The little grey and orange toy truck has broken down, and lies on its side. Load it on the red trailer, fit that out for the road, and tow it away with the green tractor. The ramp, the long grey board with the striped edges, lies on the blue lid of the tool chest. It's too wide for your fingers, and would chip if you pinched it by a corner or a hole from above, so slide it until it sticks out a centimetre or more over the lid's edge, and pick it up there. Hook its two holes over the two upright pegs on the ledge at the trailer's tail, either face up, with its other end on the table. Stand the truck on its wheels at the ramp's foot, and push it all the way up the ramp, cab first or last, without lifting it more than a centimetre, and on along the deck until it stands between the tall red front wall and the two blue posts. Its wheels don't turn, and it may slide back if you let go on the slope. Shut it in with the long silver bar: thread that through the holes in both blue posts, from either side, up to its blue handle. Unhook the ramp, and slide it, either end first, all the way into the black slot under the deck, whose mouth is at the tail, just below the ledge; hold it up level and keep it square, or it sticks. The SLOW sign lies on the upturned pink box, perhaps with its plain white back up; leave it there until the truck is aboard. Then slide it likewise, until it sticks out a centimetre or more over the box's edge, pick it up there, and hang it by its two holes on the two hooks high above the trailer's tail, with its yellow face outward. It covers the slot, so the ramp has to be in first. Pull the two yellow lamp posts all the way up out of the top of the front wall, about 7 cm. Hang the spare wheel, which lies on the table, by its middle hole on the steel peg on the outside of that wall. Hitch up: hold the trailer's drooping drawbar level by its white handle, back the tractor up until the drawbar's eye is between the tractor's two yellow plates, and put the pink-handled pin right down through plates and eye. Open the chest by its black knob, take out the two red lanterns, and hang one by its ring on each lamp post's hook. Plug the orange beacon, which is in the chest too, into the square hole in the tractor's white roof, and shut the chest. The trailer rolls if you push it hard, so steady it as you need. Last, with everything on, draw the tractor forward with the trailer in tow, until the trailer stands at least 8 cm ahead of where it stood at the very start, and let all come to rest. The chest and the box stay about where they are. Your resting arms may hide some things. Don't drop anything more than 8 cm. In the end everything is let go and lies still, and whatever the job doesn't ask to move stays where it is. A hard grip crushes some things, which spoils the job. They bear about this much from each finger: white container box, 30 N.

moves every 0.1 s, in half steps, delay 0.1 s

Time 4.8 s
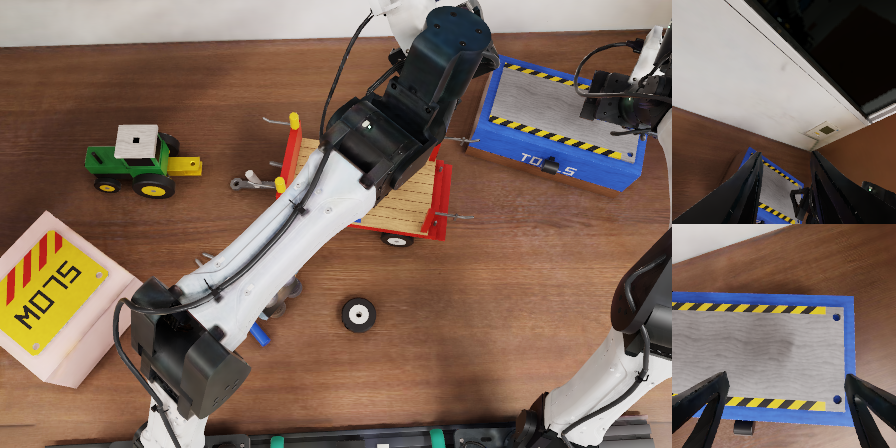C569 R608684371514585551595502469085 L539629367533523592570429492036

R529476531502506496500 L582532502502502474500
R525478526502506496500 L556520500502500482500
R524480525502506496500 L552528501500498483500
R525480526502506496500 L553532500501498480500
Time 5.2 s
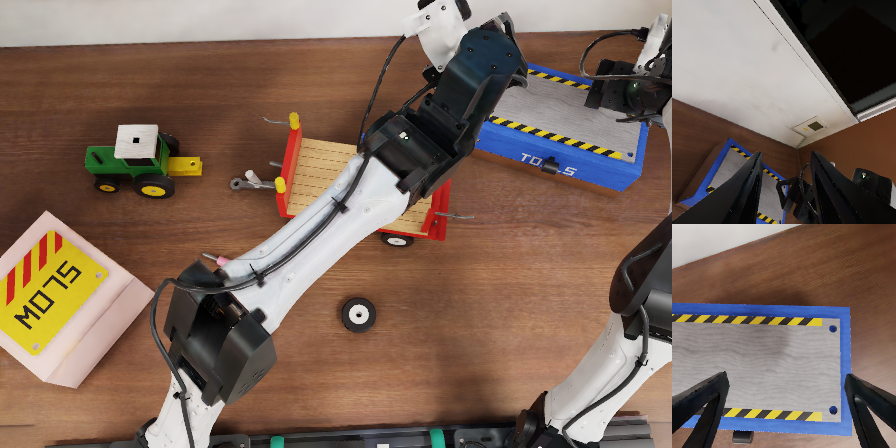C569 R610684374515586549595502469085 L549635367537519591562422491036

R528478530502506496500 L564548498500498478500
R524480525502506496500 L572570492496500481500
R521482517505506497500 L571584490495500482500
R518484512505506497500 L568588490493500483500
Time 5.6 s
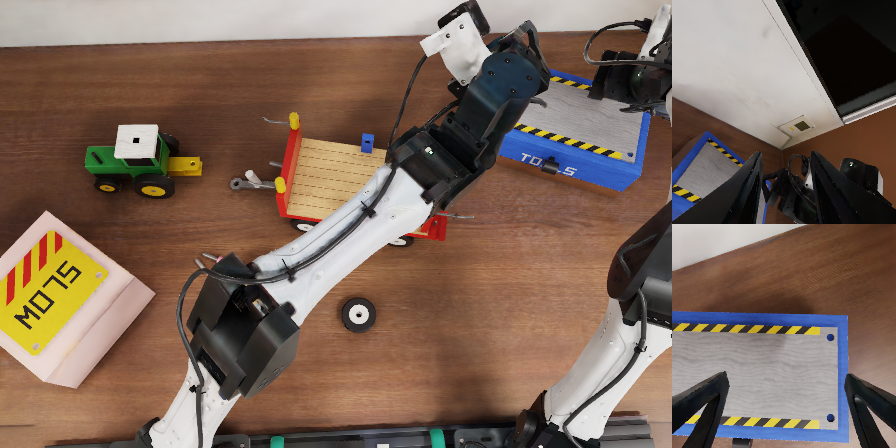C569 R611683377515587548595501468085 L559641367540513591552415489036

R517484510505504497500 L546566493494498487500
R517484510505504497500 L544566490494498487500
R516484509505504497500 L546564486496498483500
R512488507505504497500 L554576480495500482500
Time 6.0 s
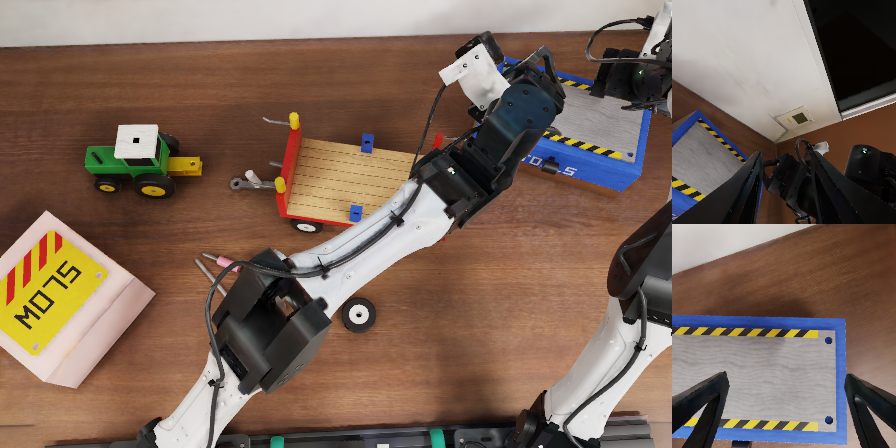C569 R612682377516586549595501468085 L566648365541510590543411490036

R508494504 L560596474492500484500
R505496504 L558600472492502484500
R502496503 L556596472493500483500
R501498502 L549592469492500481500
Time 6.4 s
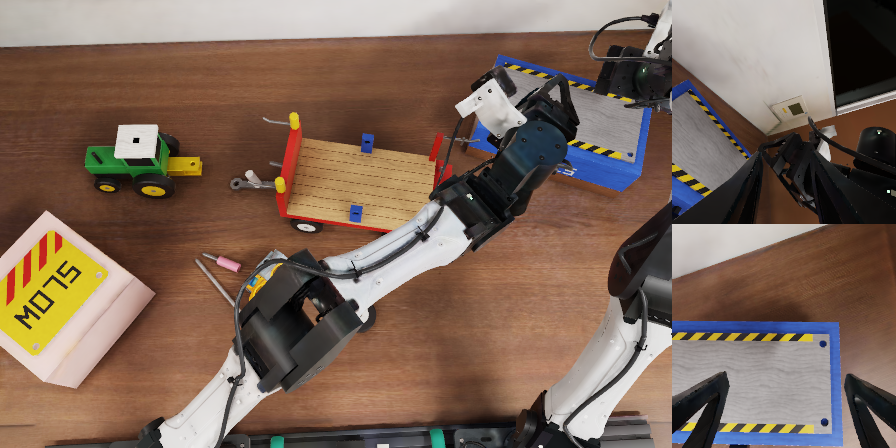C569 R613681378517585549594500467085 L575660361544507589534406491036

L547594466492500481500
L544594465490500482500
L542596462490500482500
L538596460492502481500
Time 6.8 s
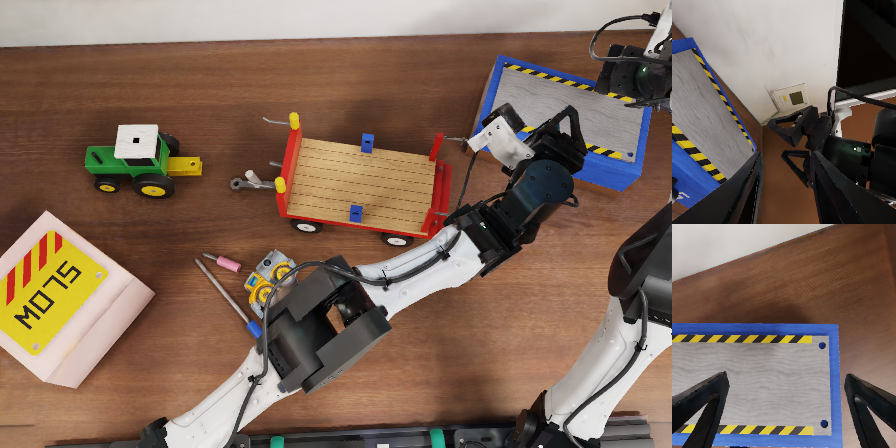C569 R613681378517585550594500466085 L582672356546505589523403493036

L536596456492502481500
L533600453490502482500
L529596454490502485500
L524588457490500485500
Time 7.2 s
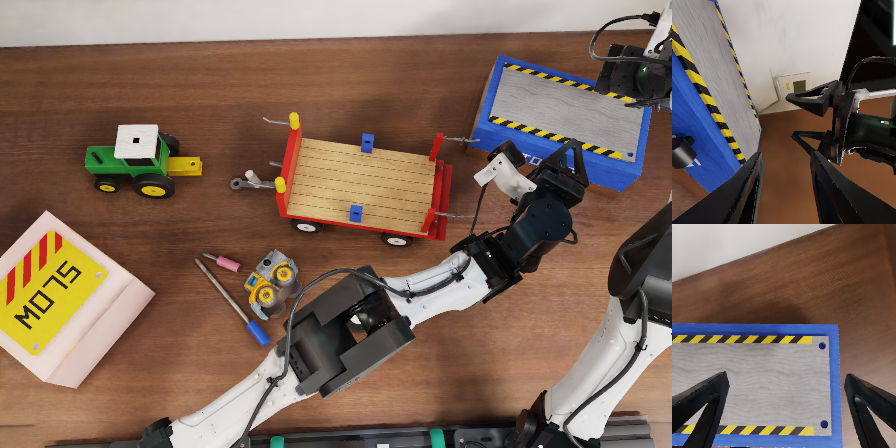C569 R614681378517585550594500466085 L587684349548502588512401495036

L518570466492500488500
L512560472495500489500
L509552474496500491500
L510552476495500493500
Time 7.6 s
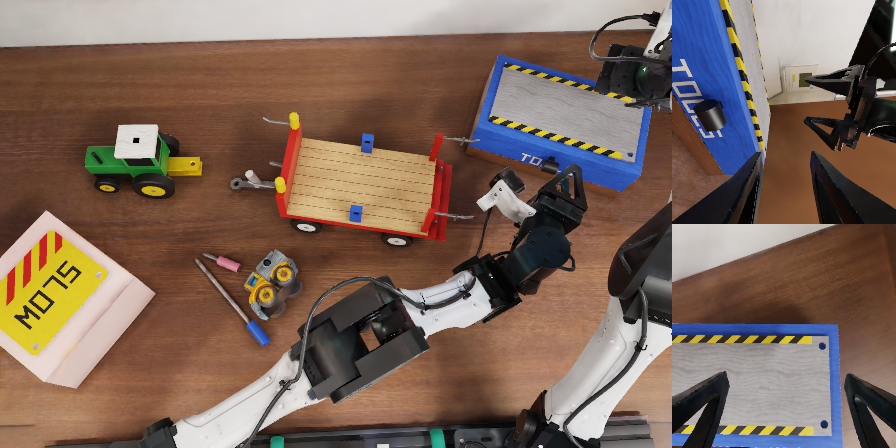C569 R614681378517585550594500466085 L589690345549500587505400497036

L510552476495500496500
L510546479
L508540480497500495500
L506536481
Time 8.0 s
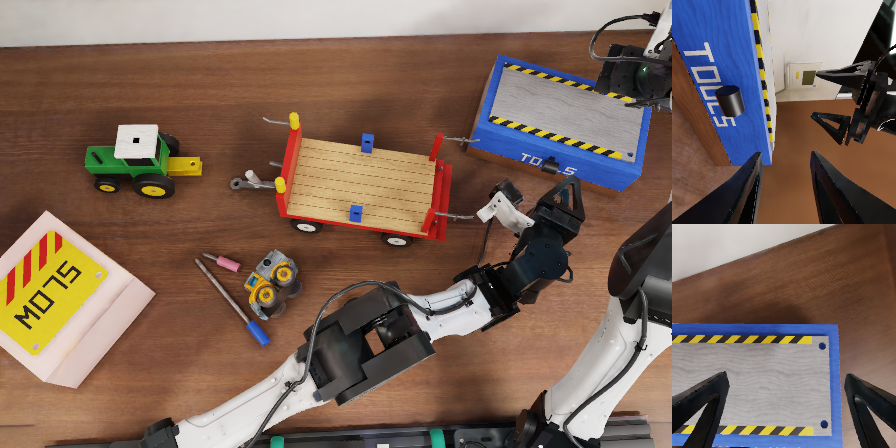C569 R614681378517585550594500466085 L590694343550500587502400499036

L506538481
L508542480496500498500
L506538484
L505530487
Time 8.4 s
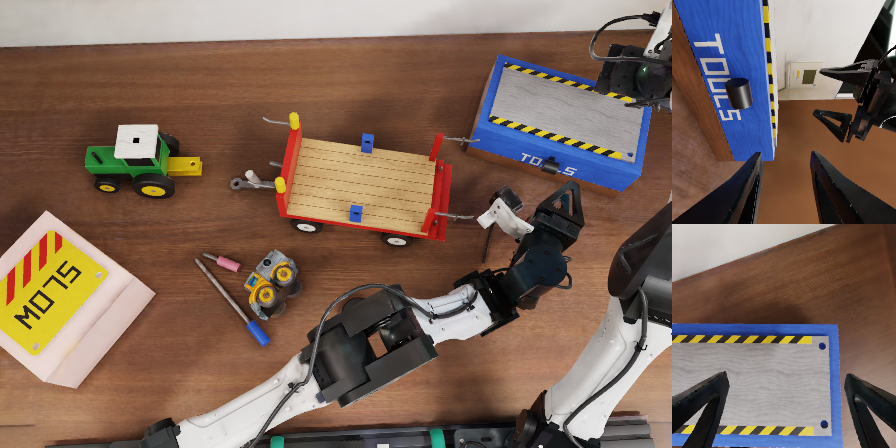C569 R614681378517585550594500466085 L590696341550500587500400499036

L503524491
L503522491
L503522491
L503522491
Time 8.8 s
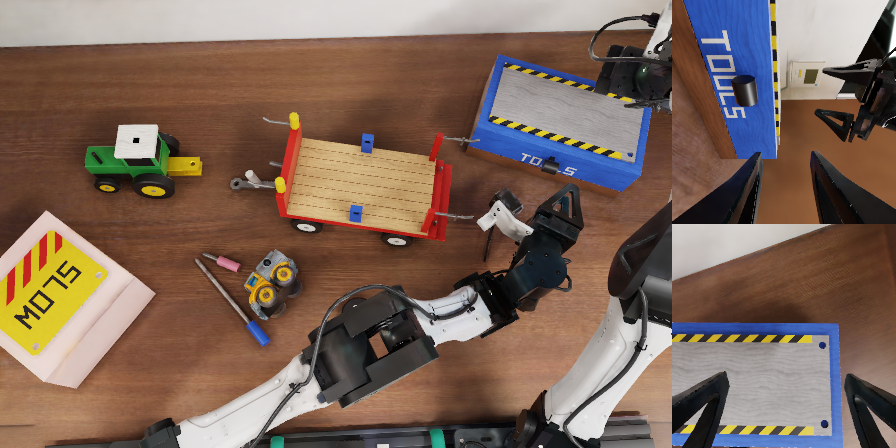C569 R613681378517585550594500466085 L591697341550500587500400500036

L504520492
L504510495
hold
L501492502
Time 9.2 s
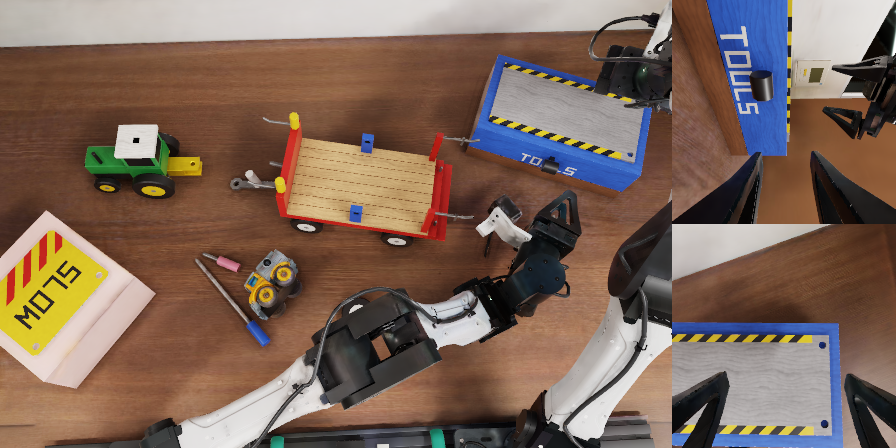C569 R613681378517585549594500466085 L591701340550501587501400501036

L501492502
L501492502
L501492502
L501492502
L501492502
L501492502
L501492502
L501494502
L501492502
L501494502
L501494502
L500494500
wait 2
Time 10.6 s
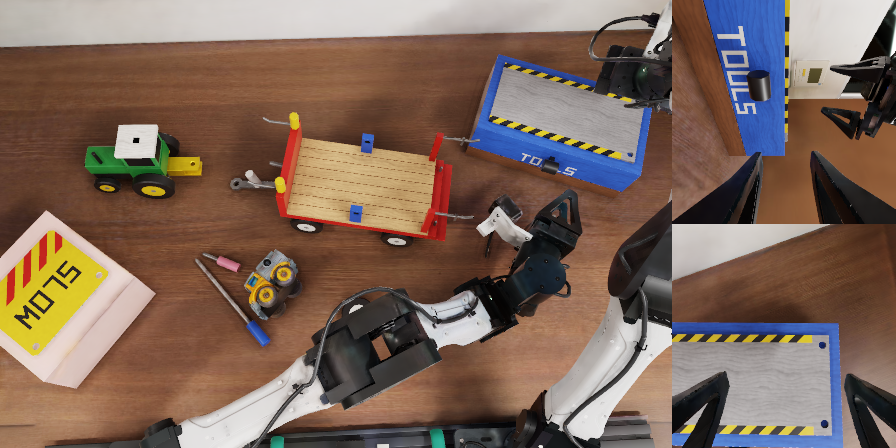C569 R614681378517585550594500466085 L591700340550501587500400501036

hold
R505516518
R512532535
R518552555
R522570565
R517562549
R515550543
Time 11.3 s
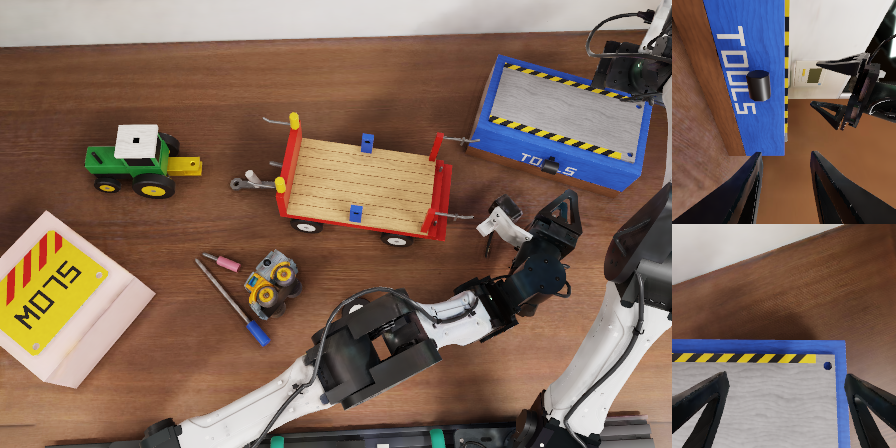C569 R616689385517586549594500466085 L591700340550501587500400501036

R515534543
R514530541
R510538532
R507542524
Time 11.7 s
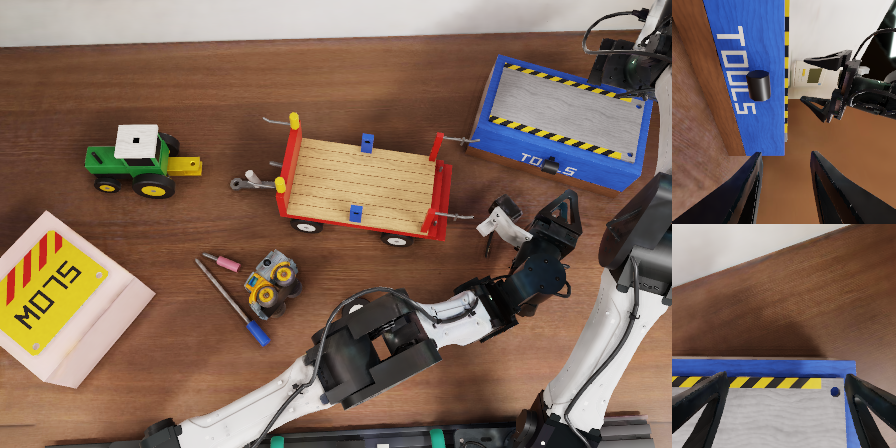C569 R618692390518585550594500466085 L591700340550500587500400501036

R506540520
R505530518
R505530514
R505532514
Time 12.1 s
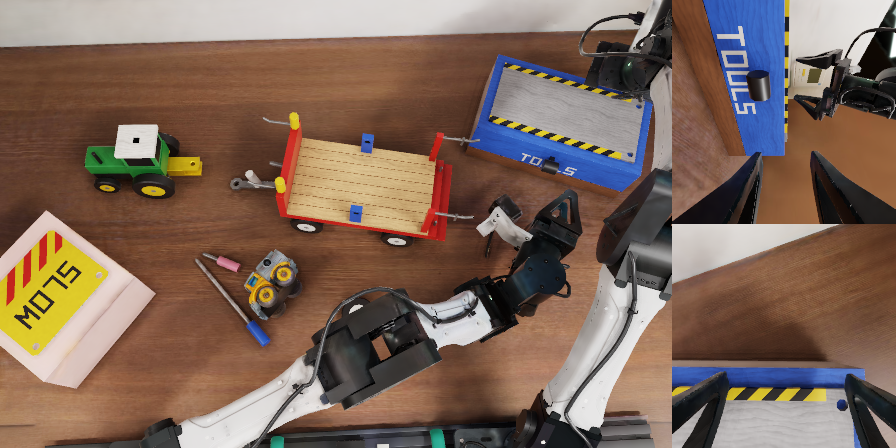C569 R618695391518585550594500466085 L591700340550500587500400501036

R502540511
R502548506
R500552500492502503500
R499550498491502504500
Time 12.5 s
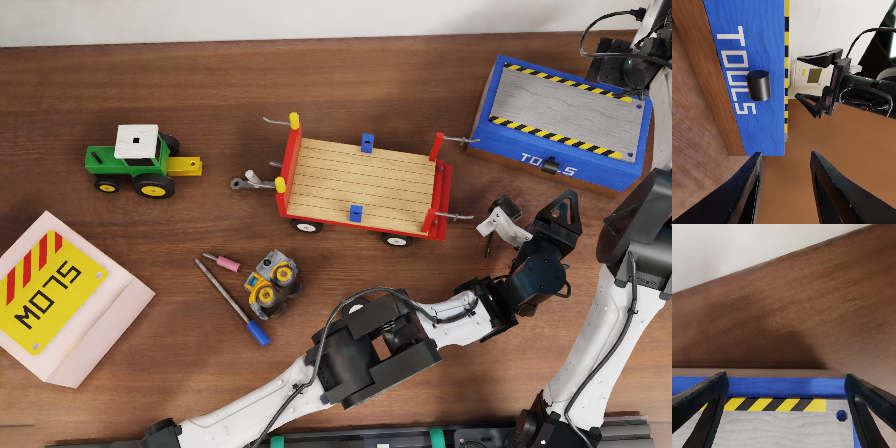C569 R618694393518583553594500466085 L591700340550500587500400500036

R499548498491502504500
R500546500492502503500
R500544500492500503500
R500544500492500503500
